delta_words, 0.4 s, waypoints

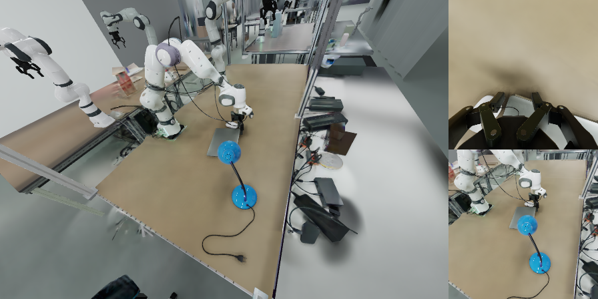R 43 734 837, 0 100 0, 15 0 -99, 63. Camera 745, -9 75 66, 99 12 0

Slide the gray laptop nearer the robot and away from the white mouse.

R left 2 down 6 near 4 tipaway 0
